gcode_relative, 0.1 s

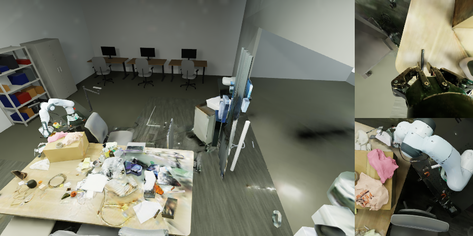R 440 126 16, -12 11 -99, 60 80 2, 29. Camera 523 3082 1971, -60 -56 -57, -68 73 0

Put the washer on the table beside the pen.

G91 G1 X-0.5 Y-0.1 Z12.4 A0.0 B0.0 C0.0 S29.0
